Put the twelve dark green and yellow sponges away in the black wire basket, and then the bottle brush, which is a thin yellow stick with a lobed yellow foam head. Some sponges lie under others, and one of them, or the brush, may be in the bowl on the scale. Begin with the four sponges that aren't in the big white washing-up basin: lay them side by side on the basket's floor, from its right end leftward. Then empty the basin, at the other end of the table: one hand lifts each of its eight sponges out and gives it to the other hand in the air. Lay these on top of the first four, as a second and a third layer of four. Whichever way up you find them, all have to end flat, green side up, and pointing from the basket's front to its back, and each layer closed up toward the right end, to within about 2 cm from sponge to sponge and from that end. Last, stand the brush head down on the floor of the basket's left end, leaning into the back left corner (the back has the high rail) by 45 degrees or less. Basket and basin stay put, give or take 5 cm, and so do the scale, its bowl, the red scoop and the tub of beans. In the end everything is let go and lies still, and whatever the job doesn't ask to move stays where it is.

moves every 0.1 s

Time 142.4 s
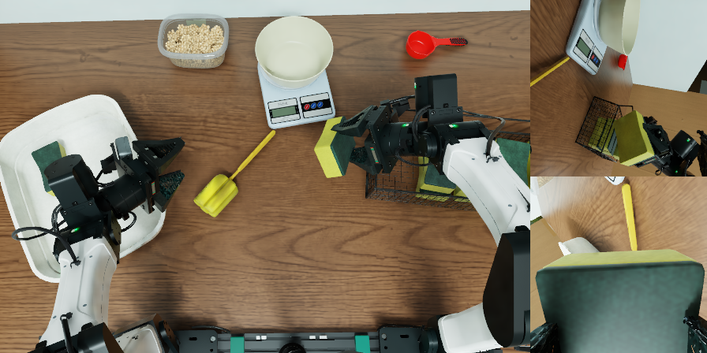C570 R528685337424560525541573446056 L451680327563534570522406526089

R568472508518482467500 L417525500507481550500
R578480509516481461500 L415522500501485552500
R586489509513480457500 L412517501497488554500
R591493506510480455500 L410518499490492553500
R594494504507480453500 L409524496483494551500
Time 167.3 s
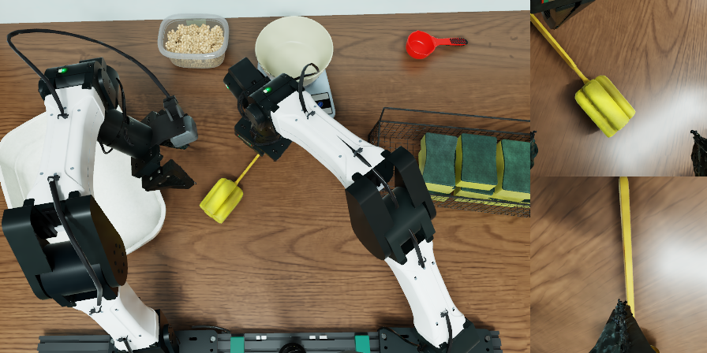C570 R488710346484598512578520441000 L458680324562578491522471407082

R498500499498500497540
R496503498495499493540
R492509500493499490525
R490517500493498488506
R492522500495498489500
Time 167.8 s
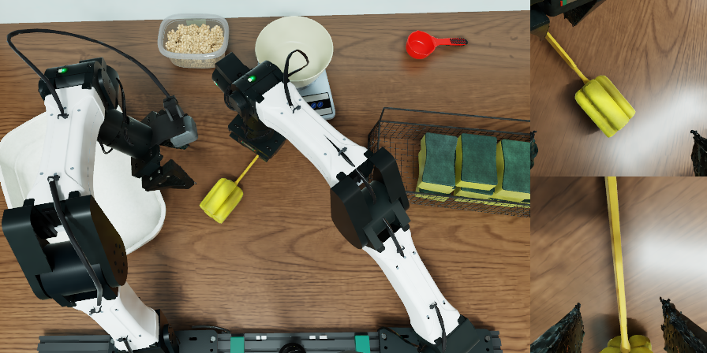C570 R487711344494600500581505441045 L458680324562578491522471407082

R494522503498498491500
R498526505500499494500
R499532506502500497500
R502531503502500497500
R506527498500500496500
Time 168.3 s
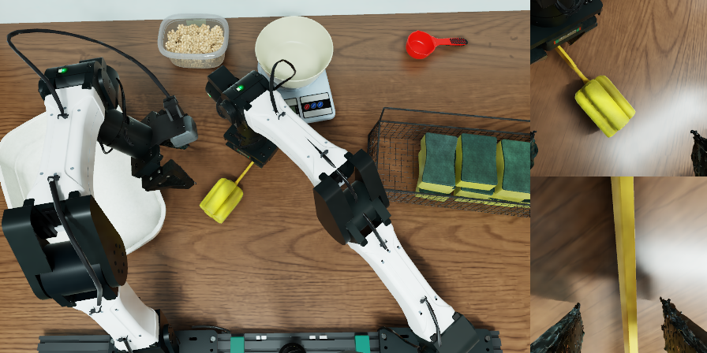C570 R485722344499600497581499442045 L458680324562578491522471407082

R504511500501500497495
R502503502502500498495
R502501502503500498490
R502501502503500498490
R502500501502500498490
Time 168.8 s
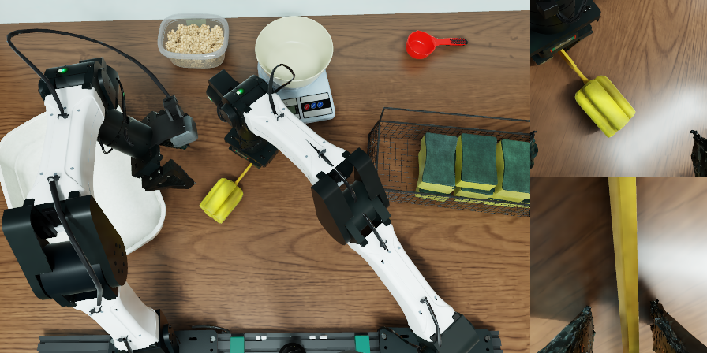C570 R485724344498600498581500442031 L458680324562578491522471407082

R504500500502500497490
R504500500502500497490
R504500500501500497490
R503500500501501498490
R501500501501501499491
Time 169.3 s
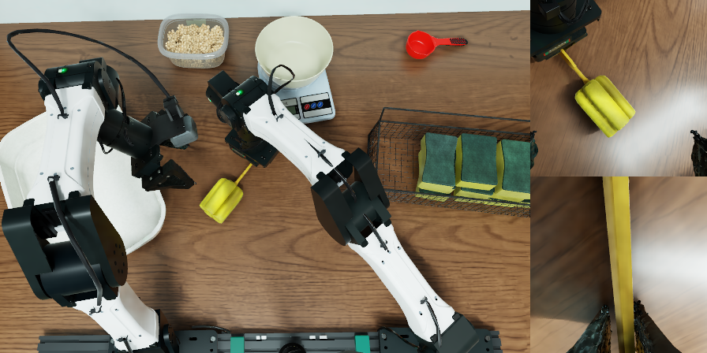C570 R486724344501600499581499442012 L458680324562578491522471407082

R501500500500500500493
R500500500500500500495
R500500500500500500495
R500500500500500500495
hold
R500495497500500500505
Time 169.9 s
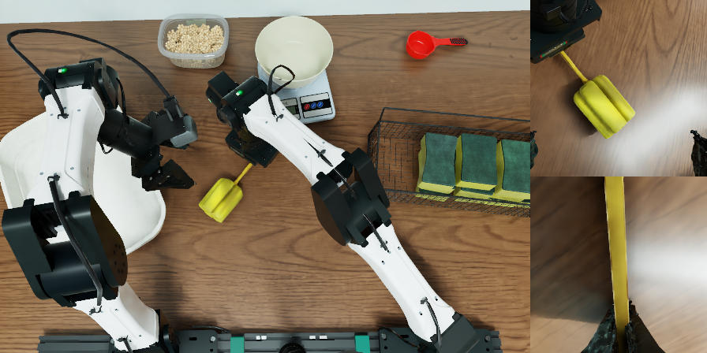C570 R486724344501600499581499442005 L458680324562578491522471407082

R500490495
R501476492
R501462490503499501500
R513446496510495500500
R524434504518491498500
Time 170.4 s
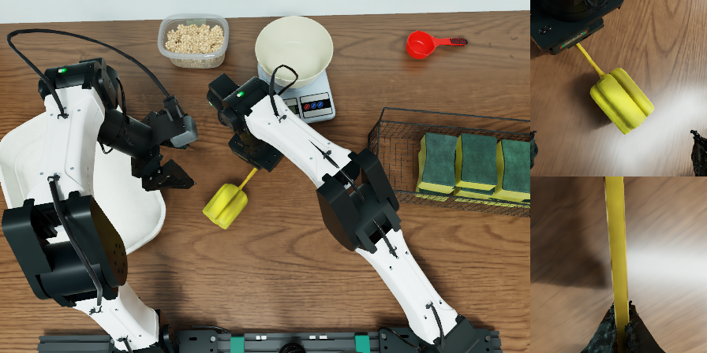C570 R489719340505600498582495442005 L458680324562578491522471407082

R539429515527486496500
R552430520532482492500
R563433521534480488500
R570435523534480485500
R572435523534479483500
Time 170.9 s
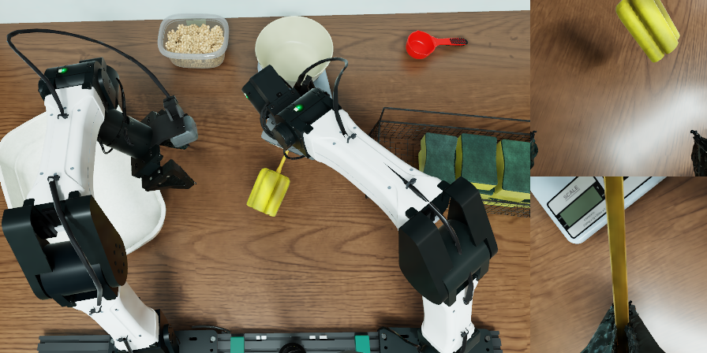C570 R509691346503589545592515464005 L458680324562578491522471407082

R571435521533479482500
R570436518533479481500
R569437516532479480500
R566440514530478478500
R563442513529478478500
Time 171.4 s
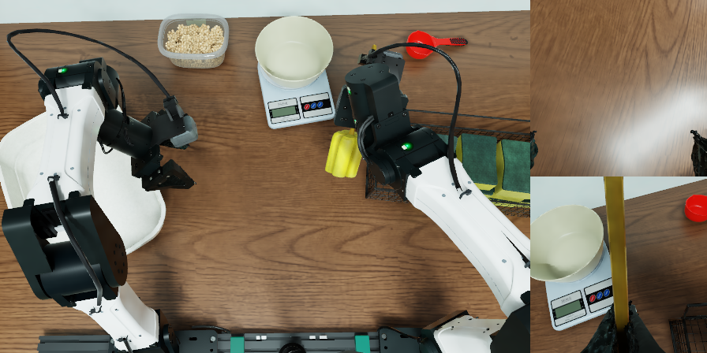C570 R538664355502554584599512490005 L458680324562578491522471407082

R550458510525477480500
R538472508521477482500
R517496505512480486500
R502510502506484490500
R492509500503487494500
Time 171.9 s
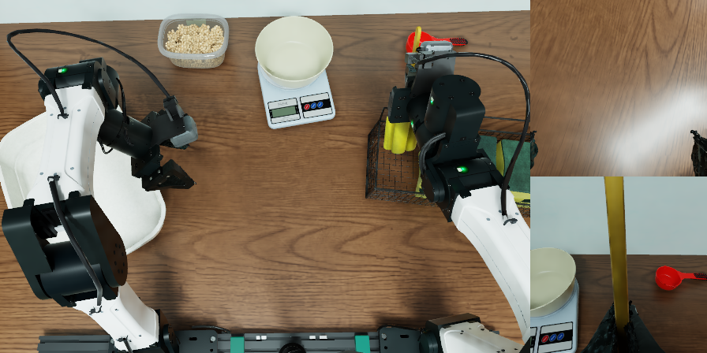C570 R553657359495533594600497506005 L458680324562578491522471407082

R493501501502491497500
R496494502502494498500
R497492503502495499500
R498492503502496499500
R499492503502497500500
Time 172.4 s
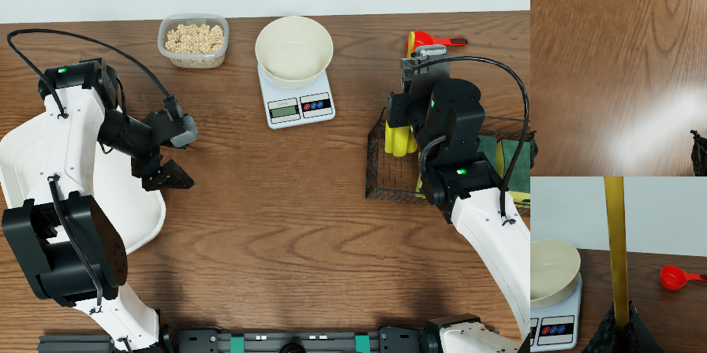C570 R552659358491534594599495512005 L458680324562578491522471407082

R498492503502497500500
R499492503502498500500
R499492503
R499492503
R500492502
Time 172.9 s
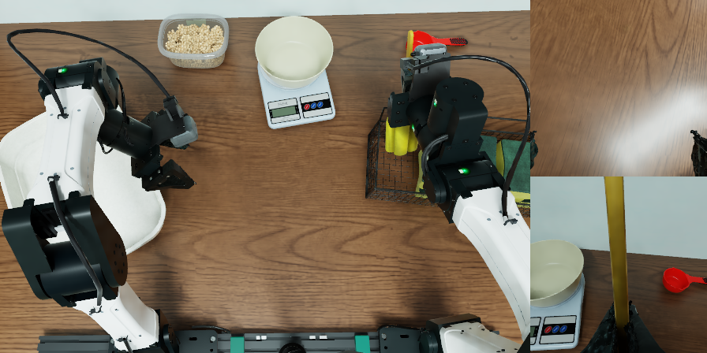C570 R552658358489533594599494514005 L458680324562578491522471407082

R500494502
R500497501
hold
hold
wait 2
R501510500
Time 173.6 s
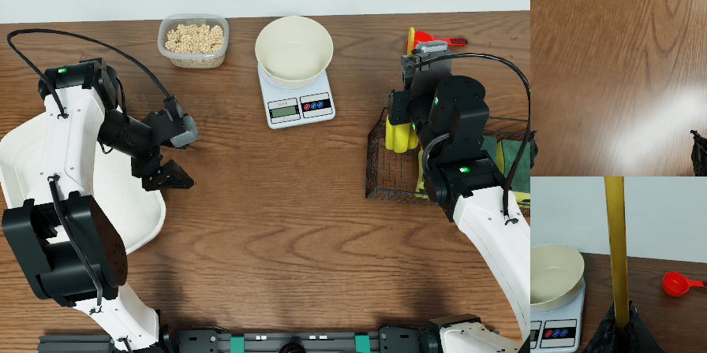C570 R552657359489532594599494514005 L458680324562578491522471407082

R501519500
R501540499
R501566497495500499500
R502579495492500498500
R502580494491500498500
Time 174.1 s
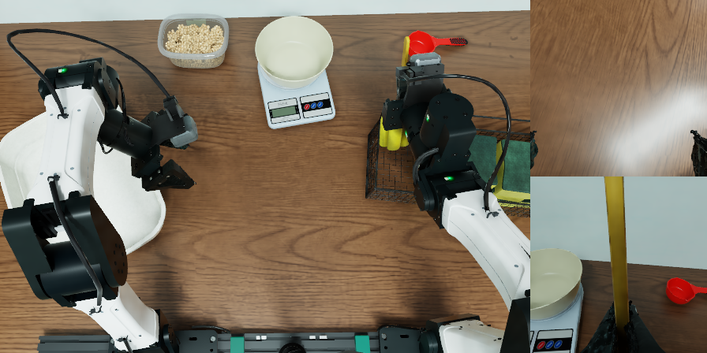C570 R551666361488524596599495514005 L458680324562578491522471407082

R503568496492500498500
R503561497492500498500
R503550498492500498500
R503543498493500498500
R502533496494500499536
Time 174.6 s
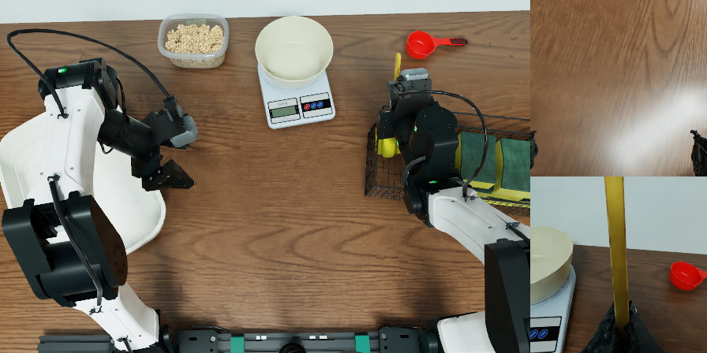C570 R552679364489525596599494513013 L458680324562578491522471407082

R502530493493500499536
R502526492493500499519
R502524491494500499500
R501524491494500499500
R501524491494500499500
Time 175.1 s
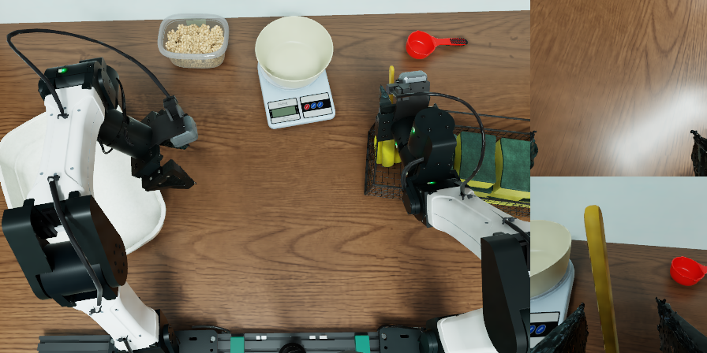C570 R552682363489527596599494513040 L458680324562578491522471407082

R501520493494500499500
R501511496497500500500
R501505498
R501504498
hold
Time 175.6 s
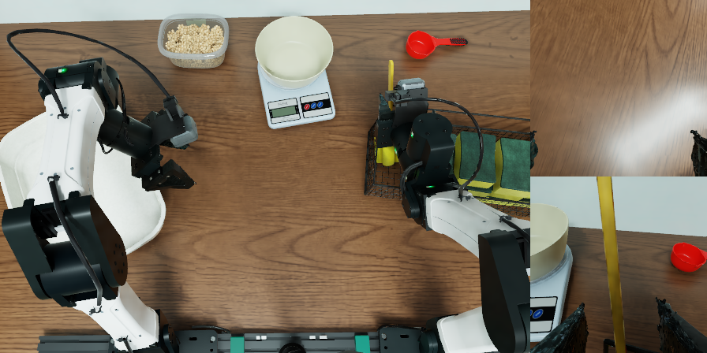C570 R553686362490530595599493513040 L458680324562578491522471407082

hold
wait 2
R500499496
R500497492
R501492481
R502484473
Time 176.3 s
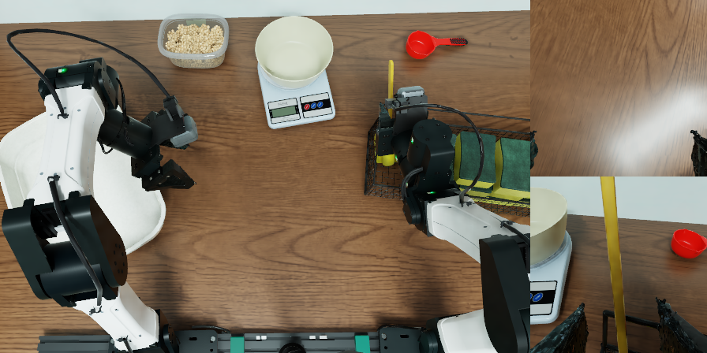C570 R553688357490534593599493513040 L458680324562578491522471407082

R502474464504499500500
R502472460504500500500
R501476466504500500500
R501479475504500501500
R500486487503500500500
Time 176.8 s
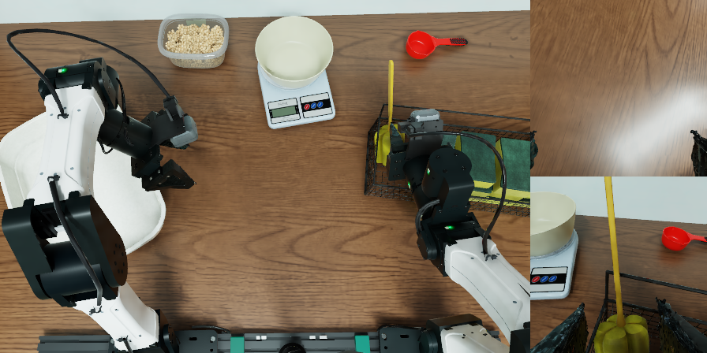C570 R555682344489532594599494513040 L458680324562578491522471407082

R498491494
R498493498
R498494498
R498493499
R498493499
R498494499
R498496499
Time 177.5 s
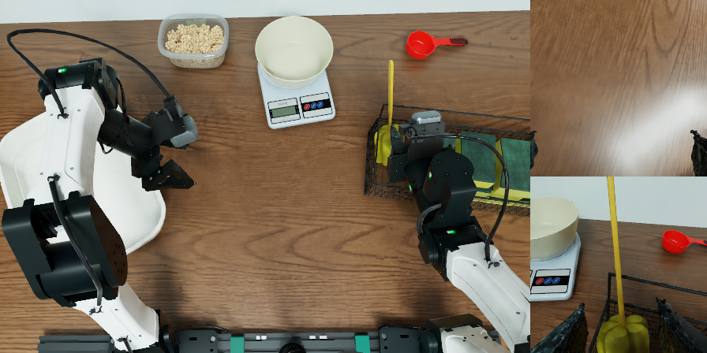C570 R555680343489531594599494514040 L458680324562578491522471407082

R500498500
hold
hold
hold
hold
hold
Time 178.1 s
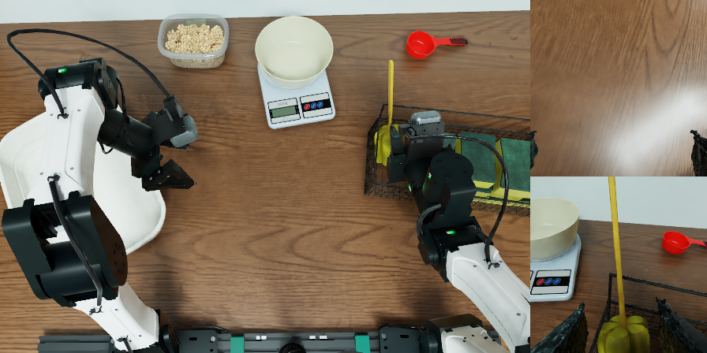C570 R555680343489531595599493514040 L458680324562578491522471407082

hold
hold
hold
hold
hold
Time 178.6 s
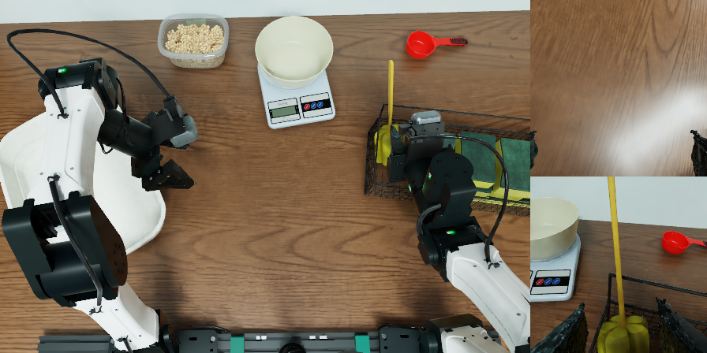C570 R555680343489531595599493514040 L458680324562578491522471407082

hold
hold
hold
hold
hold
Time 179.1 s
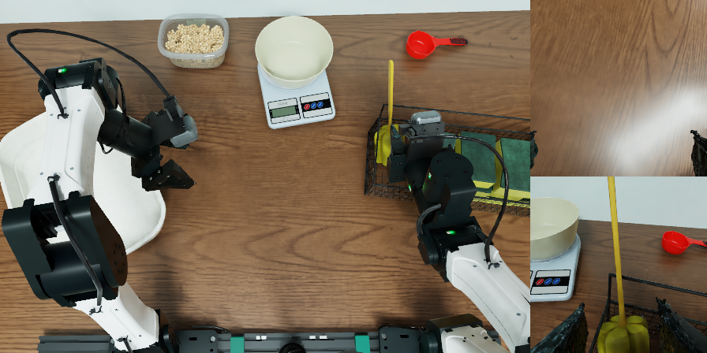C570 R555680343489531595599493514040 L458680324562578491522471407082

done
